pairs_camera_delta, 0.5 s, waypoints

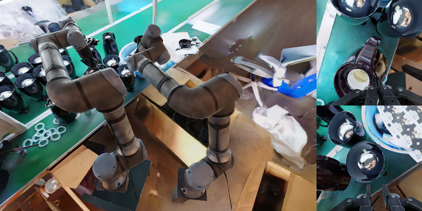R -151 -261 1102, -41 37 83, 90 4 43, 24. L -402 -229 1077, 19 62 76, 91 18 -38, 5. Camera 1045, 2 -56 -83

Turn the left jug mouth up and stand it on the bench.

R: position x=-21 y=-32 z=+70 rotation rx=+4.2 ry=+17.6 rz=-17.9 | L: position x=-30 y=+13 z=+76 rotation rx=+7.2 ry=-20.6 rz=+6.5 grip=-5
